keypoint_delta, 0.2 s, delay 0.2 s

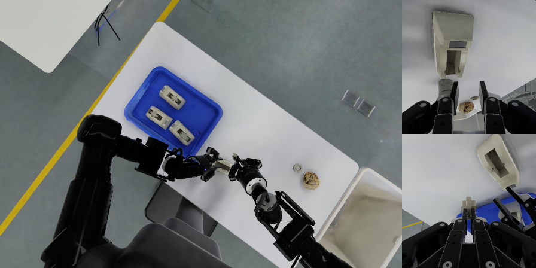R 143 846 -71, -20 87 44, -90 1 -44, 8. L 74 900 -86, 62 79 1, 21 -18 96, 30. Camera 1003, 0 100 3, 100 0 0

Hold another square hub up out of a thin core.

R502483508522498505532497522 L487514508544439515568430521
